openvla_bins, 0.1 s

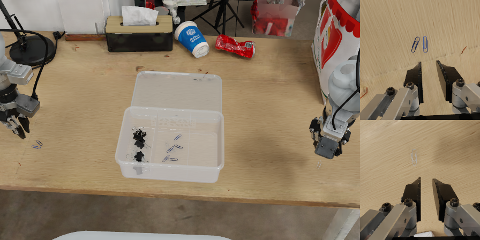R 368 73 1003, 9 46 88, -89 -36 28, 17. L -421 36 1032, -1 66 75, -26 73 -64, 18. Camera 865, 1 -66 -75

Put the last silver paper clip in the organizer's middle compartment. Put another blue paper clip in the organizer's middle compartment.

130 129 128 128 128 128 45 128 128 128 128 128 128 45
